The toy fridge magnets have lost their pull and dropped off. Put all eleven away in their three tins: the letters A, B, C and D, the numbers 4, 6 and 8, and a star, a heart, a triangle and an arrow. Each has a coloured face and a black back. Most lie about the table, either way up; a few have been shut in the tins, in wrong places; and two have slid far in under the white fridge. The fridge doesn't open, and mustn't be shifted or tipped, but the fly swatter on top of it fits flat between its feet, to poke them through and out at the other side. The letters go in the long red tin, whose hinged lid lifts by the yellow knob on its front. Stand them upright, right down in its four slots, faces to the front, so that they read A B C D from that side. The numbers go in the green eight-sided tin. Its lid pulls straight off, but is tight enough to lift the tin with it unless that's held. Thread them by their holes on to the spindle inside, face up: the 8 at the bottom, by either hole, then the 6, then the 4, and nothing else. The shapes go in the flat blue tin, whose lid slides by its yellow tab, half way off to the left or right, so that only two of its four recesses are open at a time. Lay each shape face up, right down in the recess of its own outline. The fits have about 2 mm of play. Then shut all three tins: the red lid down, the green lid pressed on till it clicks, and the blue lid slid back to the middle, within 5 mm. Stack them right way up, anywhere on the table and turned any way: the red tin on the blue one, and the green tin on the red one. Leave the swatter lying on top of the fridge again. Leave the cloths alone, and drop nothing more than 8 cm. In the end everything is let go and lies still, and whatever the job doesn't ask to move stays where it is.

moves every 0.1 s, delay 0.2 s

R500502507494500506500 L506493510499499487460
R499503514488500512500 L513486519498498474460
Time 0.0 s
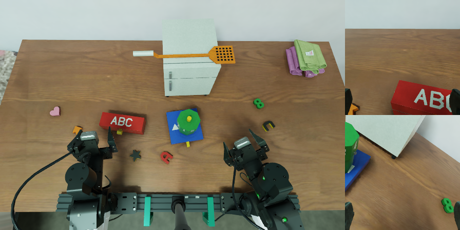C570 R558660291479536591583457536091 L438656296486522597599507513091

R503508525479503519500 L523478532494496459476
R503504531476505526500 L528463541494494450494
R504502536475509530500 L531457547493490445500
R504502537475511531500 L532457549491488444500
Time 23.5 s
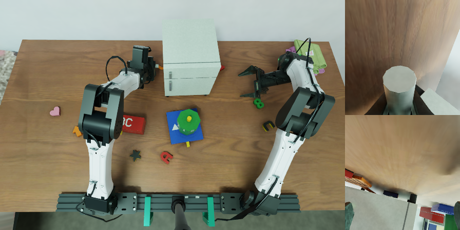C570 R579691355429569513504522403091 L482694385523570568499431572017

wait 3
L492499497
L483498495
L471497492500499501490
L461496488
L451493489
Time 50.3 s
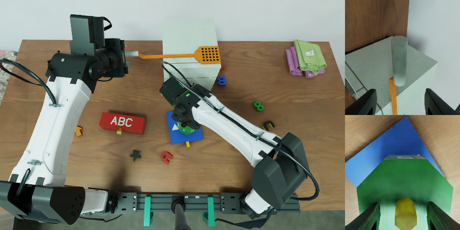C570 R518673309511598517589498455032 L466626348521570569497430572045

R501499501500500499486
R501498502501500499492
R501498502501500499492
R501498502501500499492
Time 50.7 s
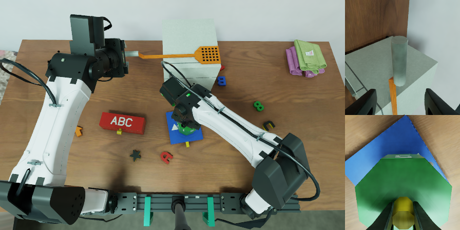C570 R518673309510598516589498455016 L466626348521570569497430572045

R500496503
R500495504502500500490
R499486505
R499478504
R498466505
R494455510505500502490
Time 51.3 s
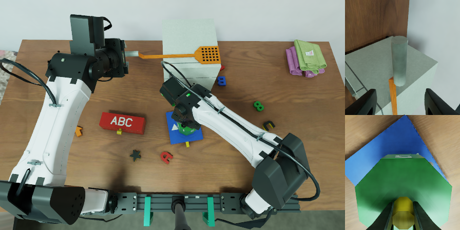C570 R520673307512598514589496455016 L466626348521570569497430572045

R494449512506500503490
R495449511506500503490
R513468508505501503490
R530485506505502502490
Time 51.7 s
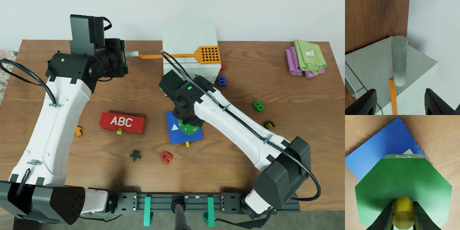C570 R519661307513598513589495455016 L466626348521570569497430572045

R551501503503503501490
R560508503503504500490
R562508507503506499490
R562507511502508499490
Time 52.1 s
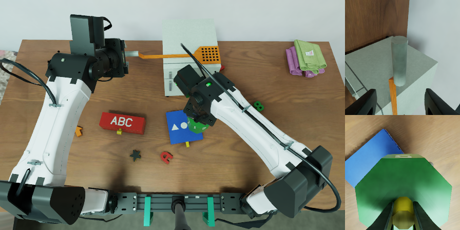C570 R533661308512598514585497448016 L466626348521570569497430572045

R561507517502509499490
R561508519503510499490
R558504526503507499490
R556500532502503499490
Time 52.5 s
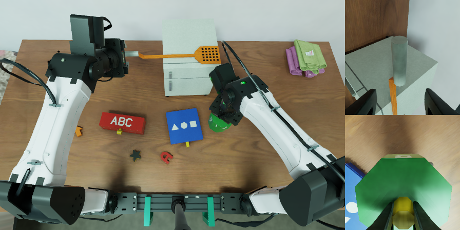C570 R558667312514598511575497434016 L466626348521570569497430572045

R547502533502501499490
R538507535502499499490
R521513526503498500490
R509517519503498500490
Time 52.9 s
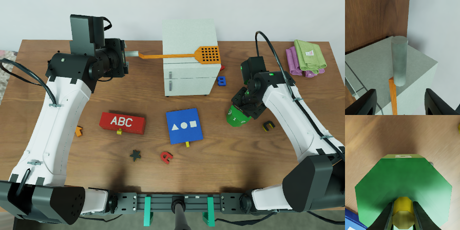C570 R573669318515598510570497428016 L466626348521570569497430572045

R502518511502497500490
R501522502
R501519501497498499490
R502513503
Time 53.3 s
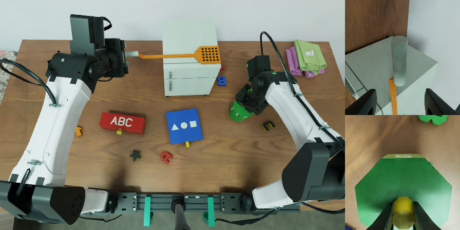C570 R574675322514598514570500428016 L466626348521570569497430572045

R502507504
R502505504
R502504504
R502503504
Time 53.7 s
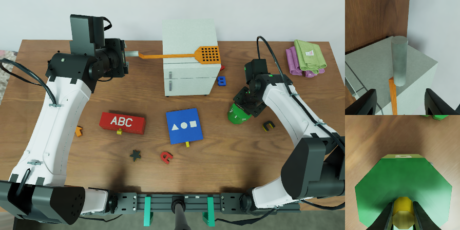C570 R574677322514598512570499429016 L466626348521570569497430572045

R502503504
R502503504
R502502504
R502500503
R501499503
R501499503
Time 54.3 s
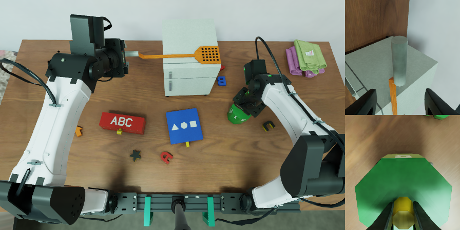C570 R574678322514598512571498430016 L466626348521570569497430572045

R501499503
R501499503
R501499502
R501499502
R501499502
R501499502
hold
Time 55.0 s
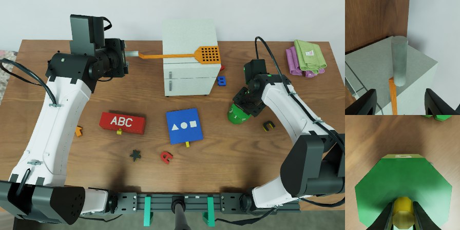C570 R575678323515598512571498430016 L466626348521570569497430572045

hold
hold
L509507488503506506540
L519514477506512511540
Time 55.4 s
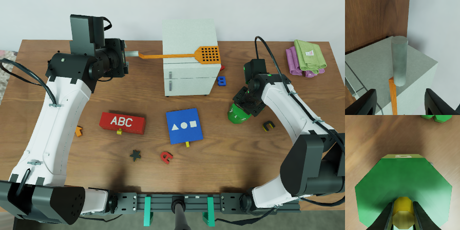C570 R575678323515598512571498430016 L466627348521570568498431572055

L532519461511520518524
L541514452517525522506
L544516451520528526500
L544521455521528528500
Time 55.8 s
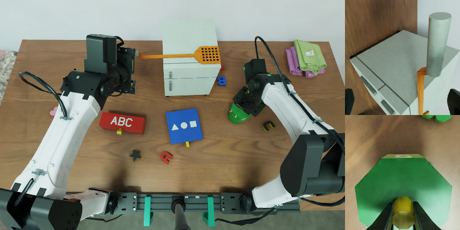C570 R575678323515598512571498430016 L478637336527567570523426563089

L546529463522528530500
L548534468523528531500
L549535471525527531500
L549535473527526531500
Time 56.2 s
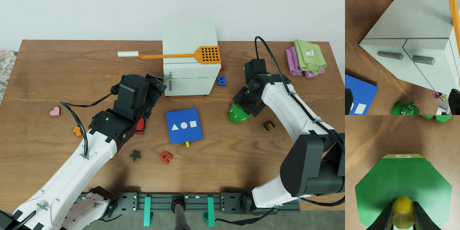C570 R575678323515598512571498430016 L495647324535559573555424535089

L549537475527525531500
L549543475527524531500
L550544475528522530500
L550543474528522530500
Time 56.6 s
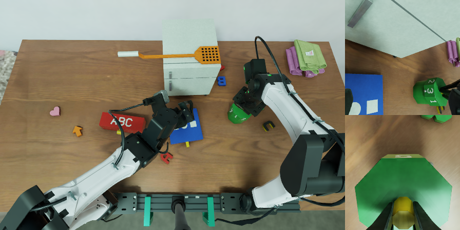C570 R575678323515598512571498430016 L516659314547546576576436491089

L551544477529520529500
L553542480530520527500
L555544490531519526500
L560540500532520524500
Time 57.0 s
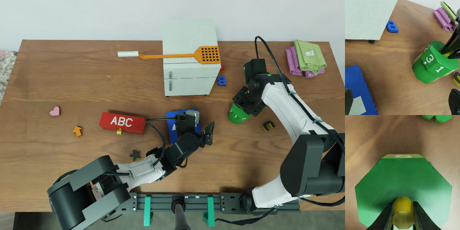C570 R575678323515598512571498430016 L537676305559534573581466451089

L561531512530517518500
L558526515526516514500
L544515513517511508500
L531506512509506502500
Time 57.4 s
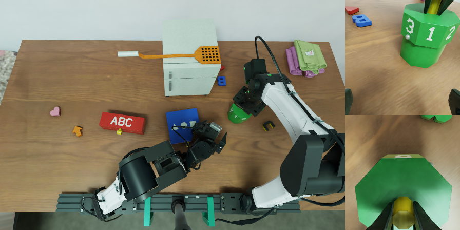C570 R575678323515598512571498430016 L552690308564527572576494435089

L516503508503503500500
L510503504
L506504501
L505504501
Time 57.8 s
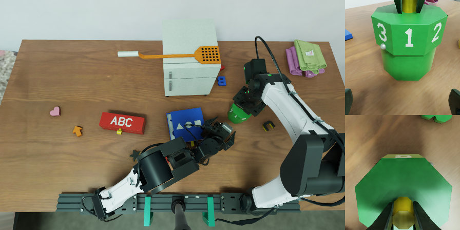C570 R575678323515598512571498430016 L559690310567523570572501431089

L505504501
L505504501
L503504501
L501504500
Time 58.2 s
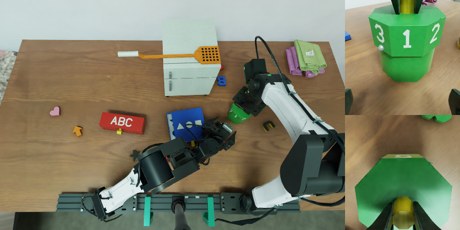C570 R575678323515598512571498430016 L561690310568522570571501430089

L500504500
L499504500
L498504500
L498504500
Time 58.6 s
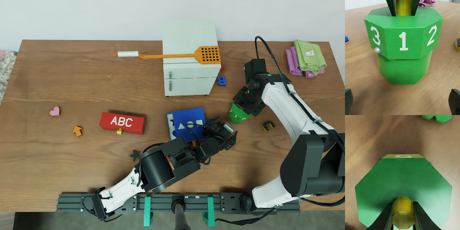C570 R575678323515598512571498430016 L561690310569522569571501430089

L500496501
L502488502499499499500
L508491508499497500500
L514494514499494499500
L518495519500493498500
L518495521500492498500
L515499520500493498500
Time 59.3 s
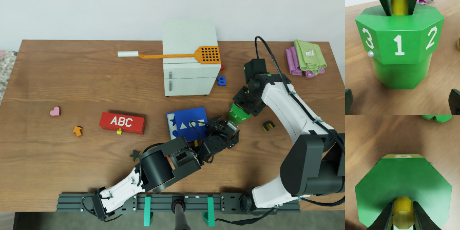C570 R575678323515598512571498430016 L566690313567524570572501431089

L512502519500495498500
L509506518500496499500
L507511518499497500500
L503513517499497501500
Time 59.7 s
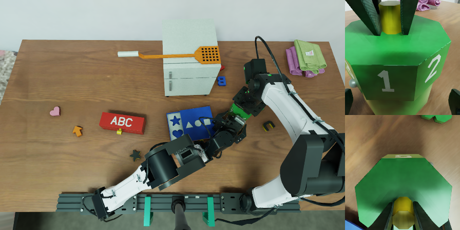C570 R575678323515598512571498430016 L573690319565522572574501433089

L501513515498497501500
L499510509498498501500
L498505506
L497504504
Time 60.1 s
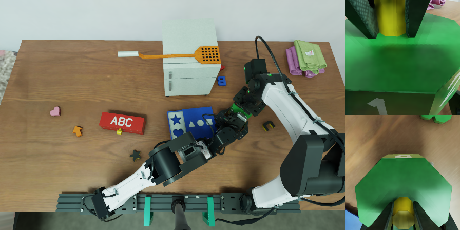C570 R575678323515598512571498429016 L575693322564523573575502434089

L497503504
L496504503
L496504503
L496504503
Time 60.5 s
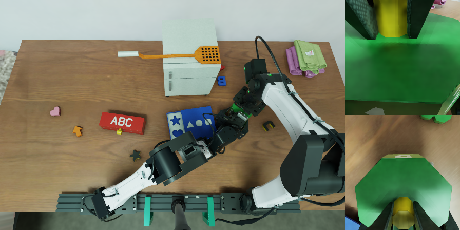C570 R575678323515598512571498429016 L575693322564523573575502434089

L496504503
L496504503498498500477
L496504503498498500477
L497504502498498500488
L497504501499499500491
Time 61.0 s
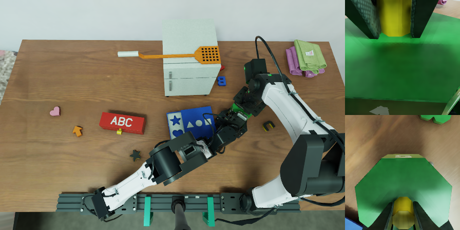C570 R575678323515598512571498429016 L575693323564523574576502435076

L497504501499499500491
L497504501499499500491
L497504501
L497504501
R500498501501500500490 L497504501
R499497502 L497504501
R499493502 L497504501
R500488502502500500490 L497504501
R501483502 L497504501
R501481501 L497505500
R503480503501500500490 L497505500
